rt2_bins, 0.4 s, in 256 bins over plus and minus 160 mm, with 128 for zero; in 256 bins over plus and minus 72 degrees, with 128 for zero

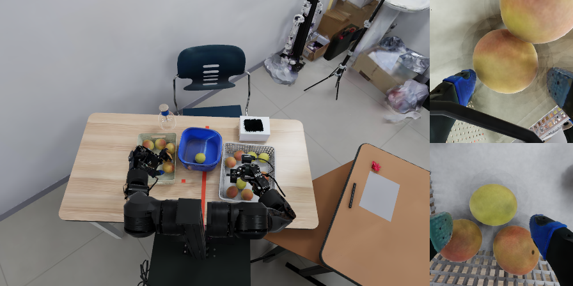R 284 -183 73, 21 5 -98, -1 -100 -5, 64. L 346 180 46, 16 -50 -85, 67 -58 47, 62. Camera -185 -45 1231, 49 0 -87, 3 -100 2

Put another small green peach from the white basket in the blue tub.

0 127 128 102 128 128 128 118 116 148 188 148 110 115 38
